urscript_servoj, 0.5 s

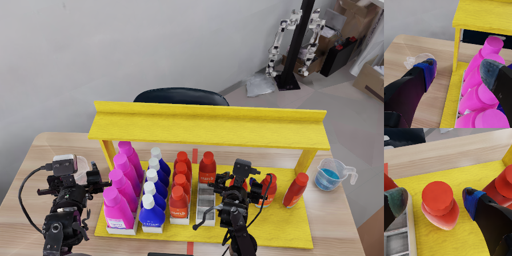R joints 7 3 -15 92 3 -29 -27, 395 -143 171, 85 -19 -49, -22 -98 0, 60. L joints 11 -28 -20 128 -28 12 43, 322 280 312, 93 18 -31, 19 -98 0, 48. Camera -79 -25 940, 65 4 -76, 5 -100 0
servoj([0.1286, 0.0512, -0.2625, 1.6065, 0.0449, -0.5140, -0.4732]) # right
rq_move(84) # right
servoj([0.1852, -0.4932, -0.3448, 2.2262, -0.4972, 0.2179, 0.7463]) # left
rq_move(118) # left

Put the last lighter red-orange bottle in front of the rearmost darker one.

servoj([0.1286, 0.0539, -0.2573, 1.6065, 0.0487, -0.5097, -0.4732]) # right
rq_move(197) # right
rq_move(116) # left
